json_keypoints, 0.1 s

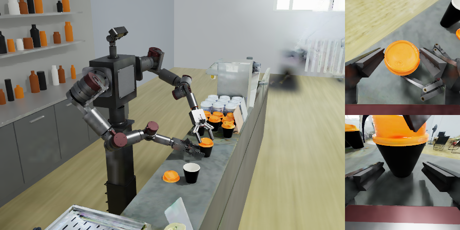R 530 -15 27, 85 40 -35, 43 -90 0, 81. L 546 -8 95, 48 -43 -76, -67 -74 0, 74. Camera 939 -1679 884, -32 88 -34, 94 34 0
{"right": {"points": [428.9, -63.9, 68.3, 508.7, 30.2, 26.8, 552.3, -60.9, 27.0]}, "left": {"points": [488.1, 43.3, 186.3, 514.5, -43.1, 94.6, 577.1, 26.5, 94.7]}}

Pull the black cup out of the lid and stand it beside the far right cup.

{"right": {"points": [438.3, -58.0, 66.3, 519.0, 34.6, 25.6, 560.9, -52.7, 25.0]}, "left": {"points": [488.1, 43.3, 186.4, 516.7, -40.7, 94.6, 574.9, 24.1, 94.7]}}
